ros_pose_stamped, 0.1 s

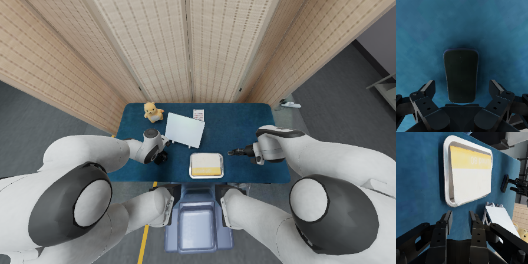R 297 -237 111, -1 75 -67, 0 67 75, 28. L 282 286 40, -20 15 -97, -56 -83 -1, 85. Camera 140 -15 884, 38 2 -93, 2 -100 -1
right_pose: {position: {x: 0.2966, y: -0.2375, z: 0.1106}, orientation: {x: 0.003, y: -0.913, z: -0.409, w: 0.003}}
right_gripper: {position: 0.0279}
left_pose: {position: {x: 0.2817, y: 0.2861, z: 0.0398}, orientation: {x: -0.948, y: 0.291, z: 0.118, w: 0.044}}
left_gripper: {position: 0.0849}

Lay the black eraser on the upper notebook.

right_pose: {position: {x: 0.2966, y: -0.2375, z: 0.1105}, orientation: {x: 0.003, y: -0.913, z: -0.409, w: 0.003}}
right_gripper: {position: 0.0278}
left_pose: {position: {x: 0.2831, y: 0.2865, z: 0.0195}, orientation: {x: -0.950, y: 0.283, z: 0.125, w: 0.035}}
left_gripper: {position: 0.0850}
